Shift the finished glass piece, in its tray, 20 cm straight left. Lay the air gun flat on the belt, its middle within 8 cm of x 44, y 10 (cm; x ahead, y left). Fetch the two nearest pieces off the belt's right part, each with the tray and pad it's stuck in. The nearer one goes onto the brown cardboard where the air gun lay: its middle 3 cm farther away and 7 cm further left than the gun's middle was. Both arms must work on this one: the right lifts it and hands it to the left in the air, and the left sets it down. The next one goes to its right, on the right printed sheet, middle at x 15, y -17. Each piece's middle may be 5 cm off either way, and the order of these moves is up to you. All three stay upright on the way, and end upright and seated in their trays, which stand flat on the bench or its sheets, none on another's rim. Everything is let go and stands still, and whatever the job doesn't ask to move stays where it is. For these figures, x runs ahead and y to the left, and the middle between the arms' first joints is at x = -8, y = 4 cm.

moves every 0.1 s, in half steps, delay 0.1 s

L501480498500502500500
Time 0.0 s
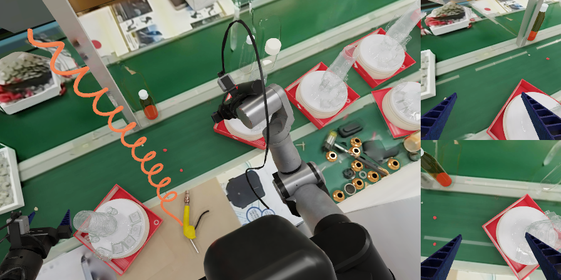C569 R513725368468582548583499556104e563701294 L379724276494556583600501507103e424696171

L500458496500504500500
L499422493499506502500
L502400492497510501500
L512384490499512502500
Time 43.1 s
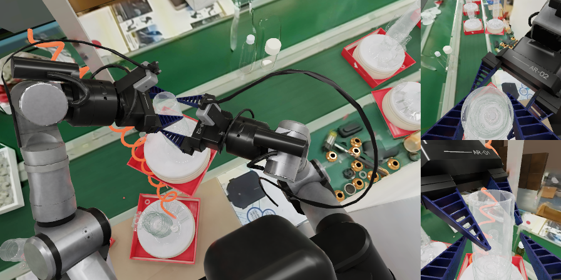C569 R474655326408513536536501593093e567699297 L483649327578556528534499406056e436639253

R541476483 L504486500
R560460478 L504490500
R556426485501490498500 L502494501
R544406494502480496500e527410560
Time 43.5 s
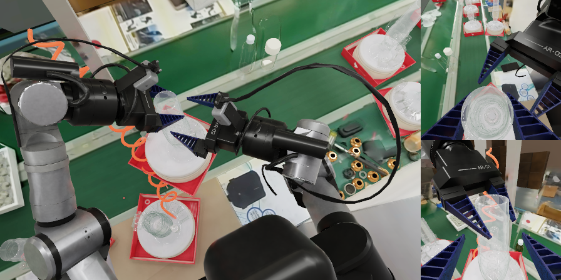C569 R484643321405513529530500595093e570689303 L483648327579555528534500406056e436639253

R523402521501478498500e523402555 L502498501
R505412537499476497500 L504500500
R502442569496478498500 L527504496500494500490
R505462596497480501500 L548508494498488499490e465526481
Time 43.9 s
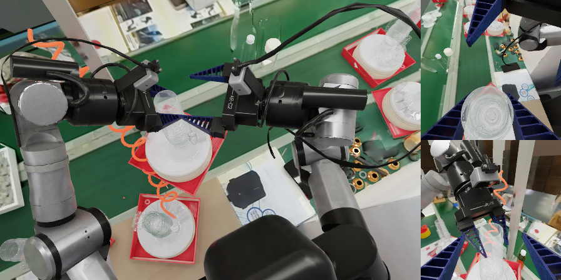C569 R486626328402512515515498599093e571676311 L486647327578555530536499407056e435640252

R508494616496486500500 L576516486501486503490e464530478
R511508624496490500500 L593526484500480504490
R510520600494494499500 L611534475501482503490
R507520572493496501500 L614536473501484503490
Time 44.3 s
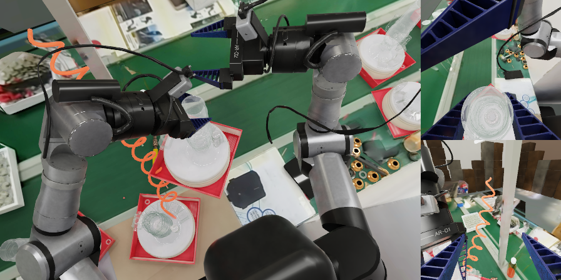C569 R488624351401511508508498600093e570668313 L504650325573555541549499413056e430645250

R503516533 L613546467501488503490
R502512508 L610550464503492504490
R499508497 L605556456
R499510497 L598564453501504503490
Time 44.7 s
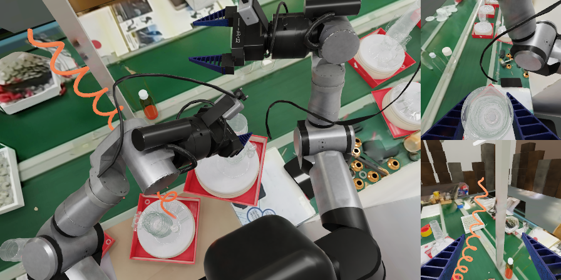C569 R488625356401510507507500600093e570666313 L527659317569555546556499417056e432649251

R499510497 L580576448502514501490e520546518
R499510497 L567586443502520501490e514562512
R501508498e512498499 L550594441500526500490
R501506498e512498499 L541596436500532500490
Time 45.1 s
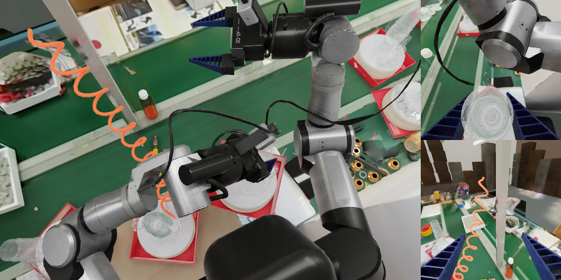C569 R488626355401510506506500600093e570666313 L542678303576555534541500409056e435660253

R499506502 L534600441500530500490
L534604441498530499490
L527594453498524499490
L522588464498516499490
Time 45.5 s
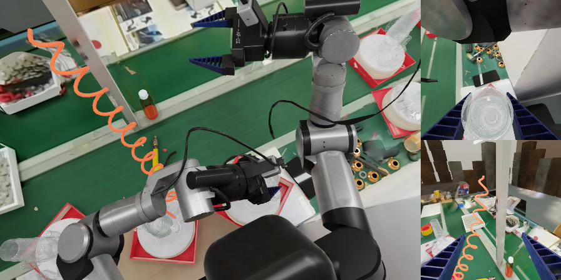C569 R488626355401511506506500600093e571666313 L548697292581555518522500402056e436672251

L514566482500508500490e511552488
L507550490e510542490
L504534497
L503530499
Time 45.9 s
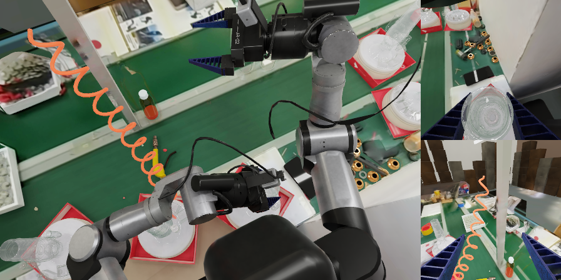C569 R488626355401511506506500600093e571666313 L549705291582555516520500402056e437679250

L503520499
L498516499
L497514501
L497514501
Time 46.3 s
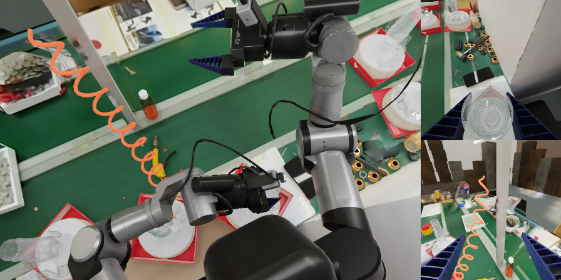C569 R488626355401511506506500600093e571666313 L550706290582554516519501402056e437680249

L497514501
L497514501
L496512500
L496510500
L496510500
L496508500499502502540
L496508500499500502540
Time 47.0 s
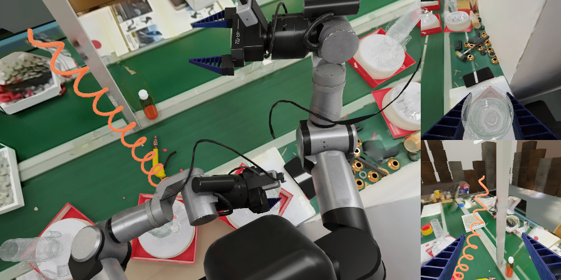C569 R488626355401511506506500600093e571666313 L551706290583554515518500402061e437680249

L490498502499498502540
L488488496499502502522
L477458492500502500508
L464432492
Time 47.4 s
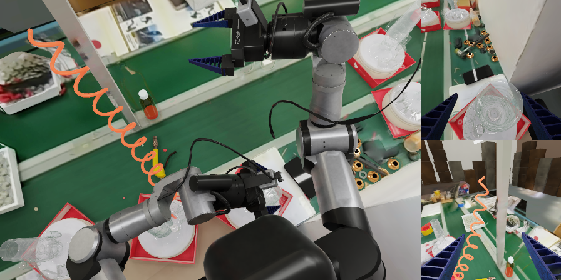C569 R488626355401511506506500600093e571666313 L546702290582555516519499402102e433676248

L451410490
L443400488
L455416492
L470438493
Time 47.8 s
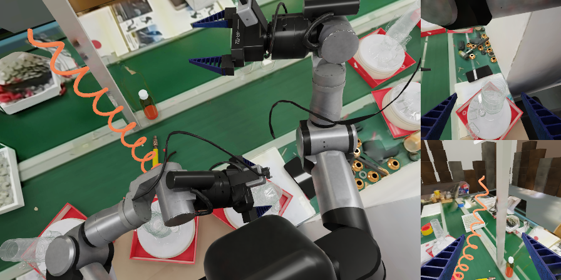C569 R488626355401511506506500600093e571666313 L536685288582555516520499402102e428670246

L486470492
L496488498e502504501
L502498496e505508503
L502496496
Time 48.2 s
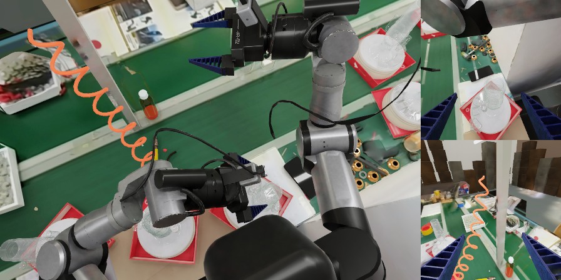C569 R488626355401511506506500600093e571666313 L534683288582555516519500402102e427667246

L502498496
L502498496
hold
hold
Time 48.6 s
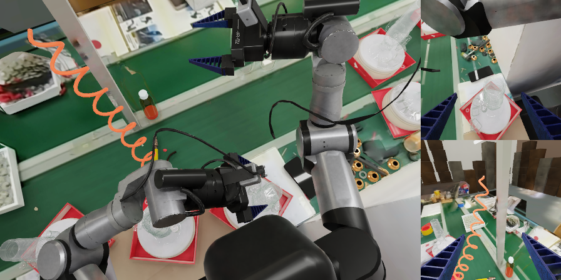C569 R488626355401511506506500600093e571666313 L534683288582555516519500402102e427668246

hold
hold
hold
hold
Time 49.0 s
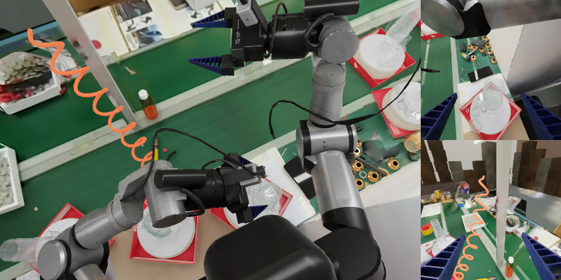C569 R488626355401511506506500600093e571666313 L535682287582555516519500402102e427668246

hold
hold
hold
hold
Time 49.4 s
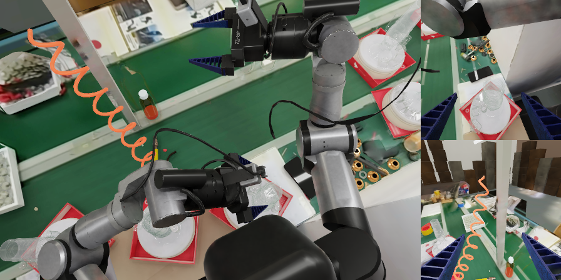C569 R488626355401511506506500600093e571666313 L535682287582555516519500402102e427668246

done
